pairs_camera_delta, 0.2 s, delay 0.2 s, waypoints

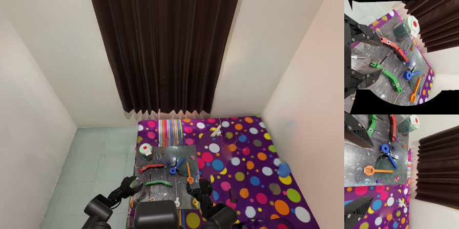R 163 426 1133, -10 -22 97, 99 -8 9, 108. L -224 452 1187, 47 -9 88, 75 57 -34, 60. Camera 1335, 2 -65 -76

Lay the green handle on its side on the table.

L: position x=+54 y=+14 z=+41 rotation rx=-10.7 ry=+6.7 rz=+24.6 grip=-24
